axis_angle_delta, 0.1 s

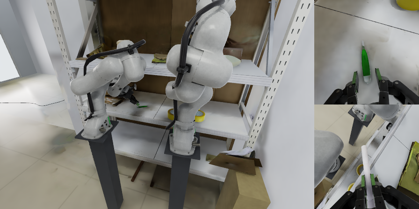R 157 -275 517, -2 52 -85, 74 59 33, 14. L 345 134 46, 29 -60 -74, -90 -44 0, 42. Camera -785 -302 681, 86 19 -47, 22 -98 0

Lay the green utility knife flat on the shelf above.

right position: 1.8 2.3 1.2; rotation: -0.32 0.61 0.72 3.7; gripper: 0.0
left position: 0.0 0.0 0.0; gripper: 4.2
